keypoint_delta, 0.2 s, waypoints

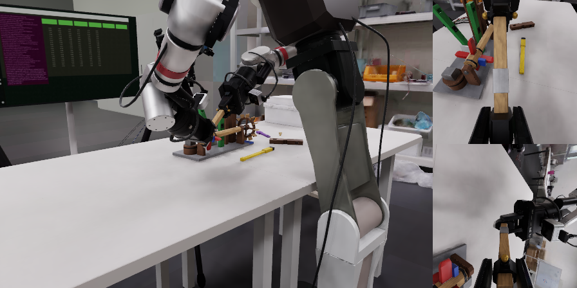R 20 150 1079, -44 50 -75, -25 -86 -44, 26. L -38 217 975, 43 51 75, 87 1 -50, 24. Camera 316, 0 24 97, 100 0 0

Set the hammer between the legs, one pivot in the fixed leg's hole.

R500500500497489495503510505 L500500500489500506510500494
